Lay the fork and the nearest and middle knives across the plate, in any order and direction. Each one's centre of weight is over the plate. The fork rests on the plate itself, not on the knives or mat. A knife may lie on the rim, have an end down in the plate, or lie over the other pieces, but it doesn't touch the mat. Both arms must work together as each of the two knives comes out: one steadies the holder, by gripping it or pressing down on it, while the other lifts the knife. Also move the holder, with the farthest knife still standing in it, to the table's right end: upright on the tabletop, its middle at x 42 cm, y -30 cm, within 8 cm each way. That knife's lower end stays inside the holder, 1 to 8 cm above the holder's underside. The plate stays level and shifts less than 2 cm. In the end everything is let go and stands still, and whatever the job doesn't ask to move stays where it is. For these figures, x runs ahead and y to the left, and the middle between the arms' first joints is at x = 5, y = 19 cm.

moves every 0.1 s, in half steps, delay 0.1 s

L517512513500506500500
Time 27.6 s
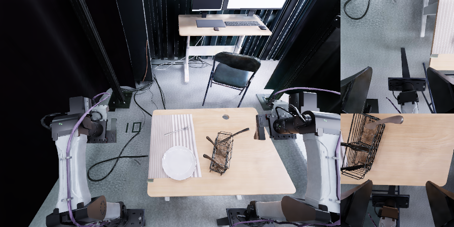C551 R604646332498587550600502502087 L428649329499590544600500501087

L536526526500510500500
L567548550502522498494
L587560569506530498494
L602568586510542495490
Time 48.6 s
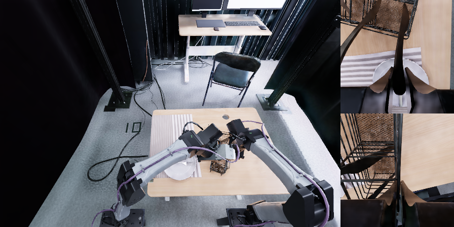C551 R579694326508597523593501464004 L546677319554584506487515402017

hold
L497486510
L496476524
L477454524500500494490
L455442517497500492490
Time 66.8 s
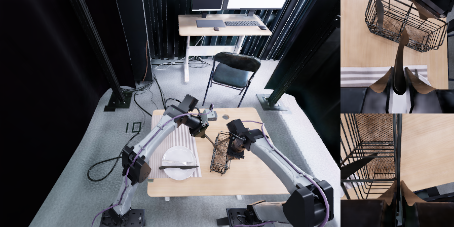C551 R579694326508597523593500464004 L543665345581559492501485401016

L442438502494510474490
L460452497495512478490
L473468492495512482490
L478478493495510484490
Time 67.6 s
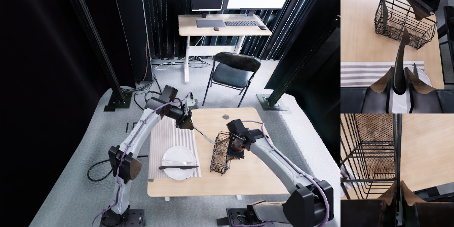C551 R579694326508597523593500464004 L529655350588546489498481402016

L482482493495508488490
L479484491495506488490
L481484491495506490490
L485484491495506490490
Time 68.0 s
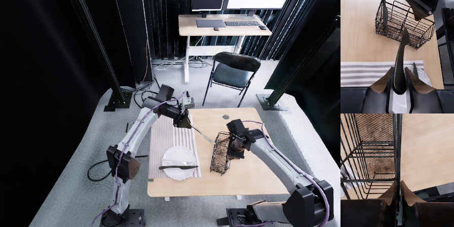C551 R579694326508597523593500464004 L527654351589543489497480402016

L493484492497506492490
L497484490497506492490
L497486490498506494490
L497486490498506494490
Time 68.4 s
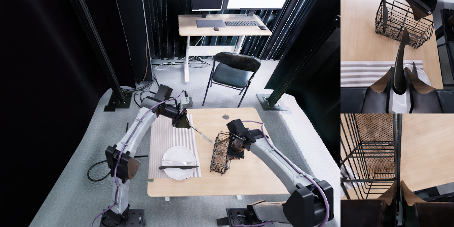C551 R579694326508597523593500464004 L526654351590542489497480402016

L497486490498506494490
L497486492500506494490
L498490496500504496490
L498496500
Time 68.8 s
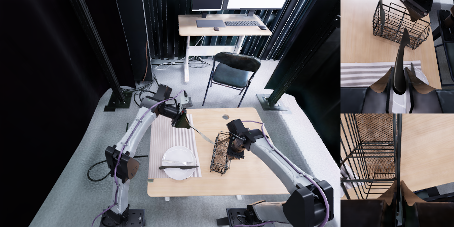C551 R579694326508597523593500464004 L525652350590540486494480402016

hold
L500508502
L502514504
L502514504
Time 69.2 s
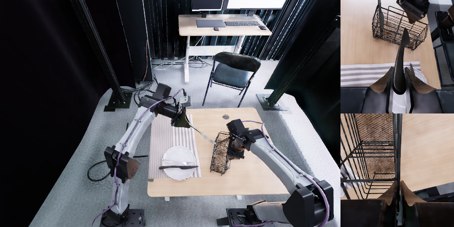C551 R579694326508597523593500464004 L525651349591539486493481402016

L502514504
L502514504
L502512504
L502514504
L502512504
L502512504
L500510504
L500506502
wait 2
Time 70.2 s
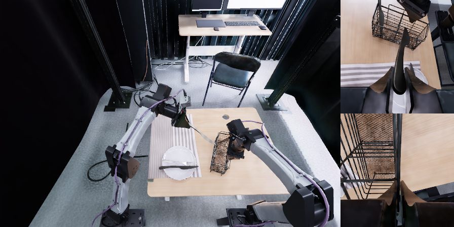C551 R579694326508597523593500464004 L525652350591540485493480402016

hold
R502486502 L476508508502496496490
R506474502 L453512513505494492490
R529464510 L431528513511490485490
R553458521502498500496 L422512509528488472490
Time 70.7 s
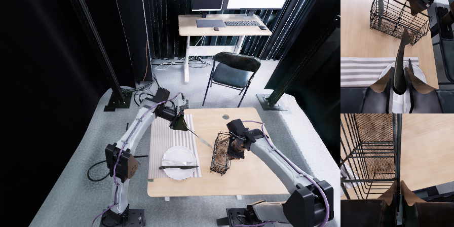C551 R580693326509597522594499465004 L521661351590541485497471404016

R582460535504492502496 L434502496542490463490
R599466542504484502496 L452496495549490459490
R609472547504474502497 L468496498551490457490
R612472555506466502497 L472502502549490459490
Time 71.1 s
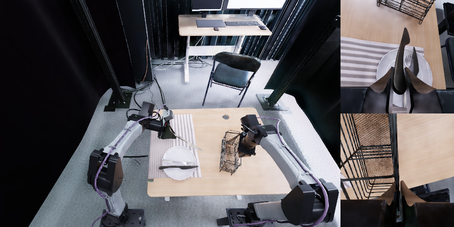C551 R594690329510598519593497464004 L507675347594534495504474404016

R612474559508460503497 L474502502548490461490
R612476561508456503497 L472498504548490463490
R612482561510456505497 L470500496546492467490
R612484559510456505497 L467502492546492469490
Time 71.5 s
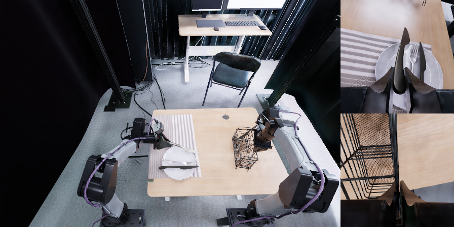C551 R618689336508598518597497477004 L500690342598519507511480403016

R610488557510458505497 L471508490545496477490
R608490557510462505497 L473522492539500483490
R596496552510468503497 L486532501531502490490
R585502547508474505497 L492538507526502492490
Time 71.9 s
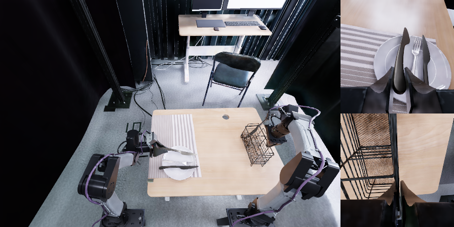C551 R635690343505598520599497490004 L496697339599511511512488402016

R562510536508482505497 L499532508524502494490
R548518527506488506497 L501526510522500497490
R523524517504492506497 L499528508518498497490
R511526515504494504497 L497536508514496499490
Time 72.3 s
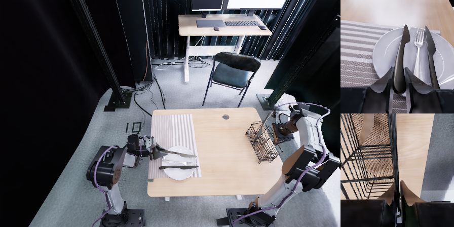C551 R646692347502597522600498497004 L496705339599508509510493401016

R505522514 L497534508512496499490
R503520514 L497528508510496499490
R501518512 L497512510510496499490
R501518512 L497502510510496499490
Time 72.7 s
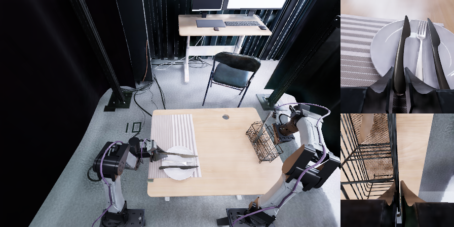C551 R647693347502597522600498499004 L496711338599507509509494401016

R499518512502500504531 L497496510510496499522
R499516512502500504531 L497494510508494499522
R499516508502500504523 L497494510508494499519
R496512504 L497496508506494500500
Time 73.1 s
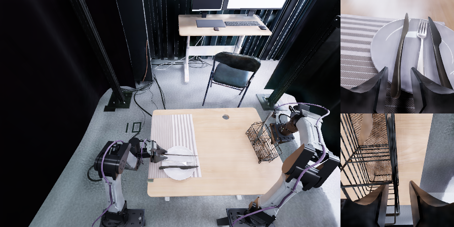C551 R648694348502597524600498499033 L496712339599507509509496401036

R496506500 L497498508504496502500
L498500506
L498502506
L498502506
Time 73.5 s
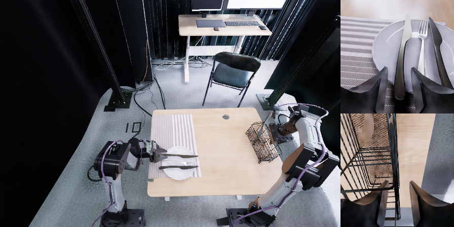C551 R647695349501597524600499500034 L495711339599506509510498400037

hold
hold
hold
hold
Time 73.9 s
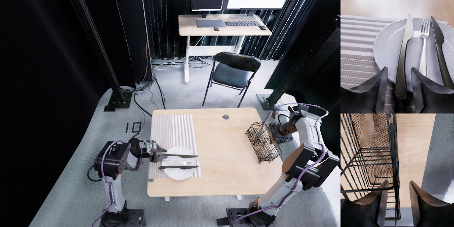C551 R647695349501597524600499500034 L495712339599507511511497401037

L500494502
L500494502
L500494502
L502492502
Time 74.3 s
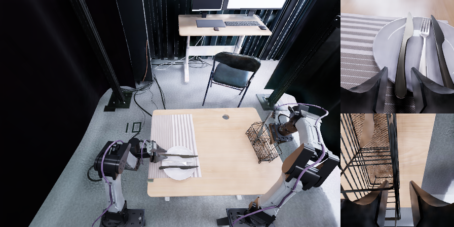C551 R647695349501597524600499500034 L495712339599508511511497401037

L502492502
L500494502
L500494502
L500496502
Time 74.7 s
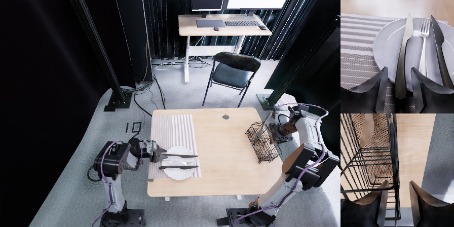C551 R647695349501597524600499500034 L495712339599508511511497401037

L500496502
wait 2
R502480494 L500480502
R501462490 L498462500
R500422476506500500500 L492436501500496502500
R498386466516500499500 L484424497498494504500
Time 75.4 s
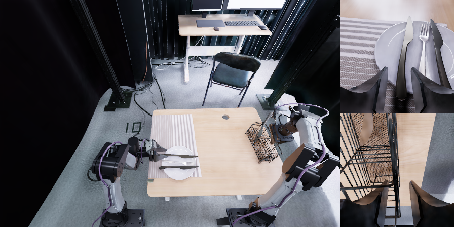C551 R647693348500597523600500499034 L495707340599507511511499401037

R493364448532500500525 L476428496493488512524
R484344435546498497525 L469444492487482517524
R478356431550494497538 L463462492481480521535
R470388434542492499523 L457478489477478524521
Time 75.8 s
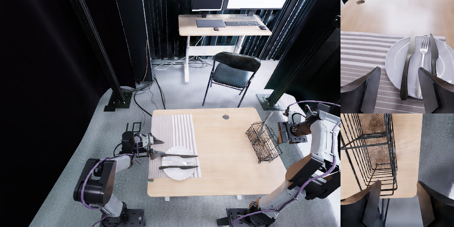C551 R649677340502593536600499495063 L492690340598510517517505402064

R469436452528490502520 L463496490477484520518
R472466466518490503507 L469508488479488515506
R475480484512490501500 L483520487483494509500
R479480491510492499500 L491522491486498505500
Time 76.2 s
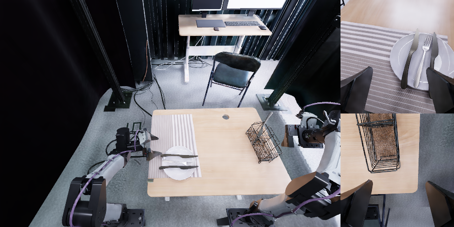C551 R647668332501588548600501495086 L486685340595519525526502403086

R484476497508492497500 L498514494492500503500
R486476497508494497500 L500508498
R488476495508494497500 L500504500
R488476497508494495500
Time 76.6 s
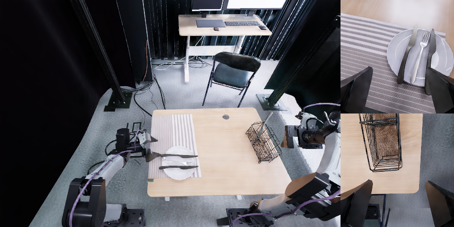C551 R646668332500587549600502497086 L485687339594522525526497404086

R490478497508496495500
R492484497506498498500
R496496498
R498504500
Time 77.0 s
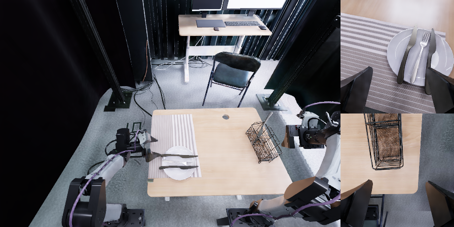C551 R645664331501585552600500499086 L485687339594522525526498404086

R500508500
R502506500
R502506500
R502504502
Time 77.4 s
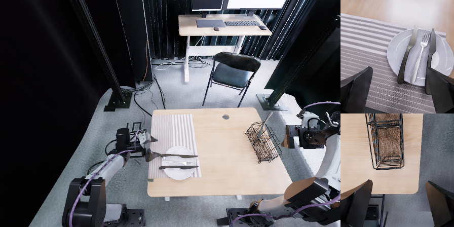C551 R645664331500585552600500499086 L485687339594522525526498404086

R502504502
R502504502
R502504502
R502504502
R502504502
R502504502
R502504502
R502504500
hold
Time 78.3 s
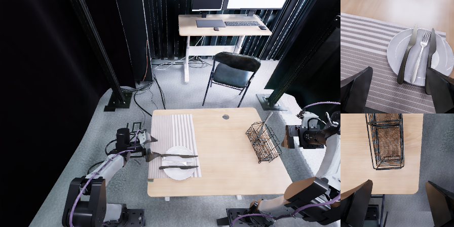C551 R645664331500586552600500499086 L485687339594522525526498404086

hold
hold
hold
hold
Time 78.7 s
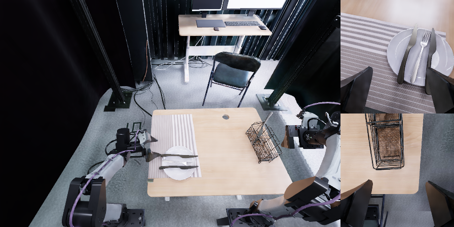C551 R645665331500586552600501499086 L485687339594522525526498404086

hold
hold
hold
hold
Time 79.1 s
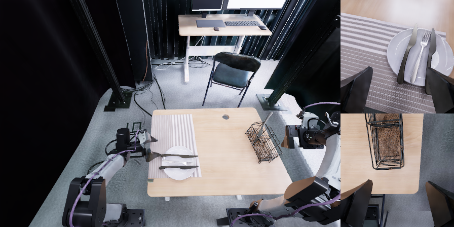C551 R645665331500586552600501499086 L485687339594522525526498404086

hold
hold
hold
hold
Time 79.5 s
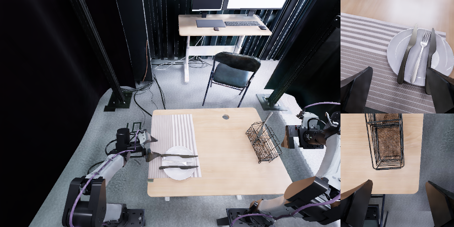C551 R645665331500586552600501499086 L485687339594522525526498404086

done
